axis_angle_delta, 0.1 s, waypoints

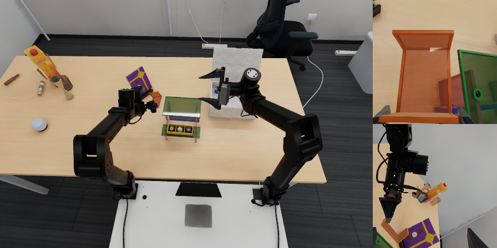R 341 1 296, -5 100 6, 57 -2 82, 76. L 381 238 113, 67 -39 -63, -12 -90 43, 56. Camera -189 31 905, 51 3 -86, 4 -100 -2

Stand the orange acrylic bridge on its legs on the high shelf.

right position: 0.5 0.1 -0.3; rotation: -0.02 0.65 -0.76 1.6; gripper: 7.7
left position: -0.9 -3.0 5.0; rotation: -0.97 0.25 0.00 19.4; gripper: 1.5
